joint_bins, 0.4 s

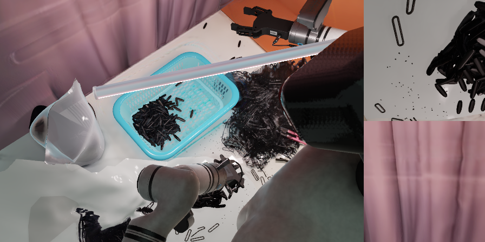R joints -12 120 -70 -74 -75 -47 80, 424 -317 147, 93 26 -26, 27 -96 -2, 62. L joints -17 -110 138 100 129 62 -312, 148 -42 43, -8 -57 -82, 99 -17 2, 13. Camera 68 206 789, 33 -28 -90, -66 -76 0

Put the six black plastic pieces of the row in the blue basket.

128 128 128 128 128 128 128 255 131 127 131 117 125 119 139 52
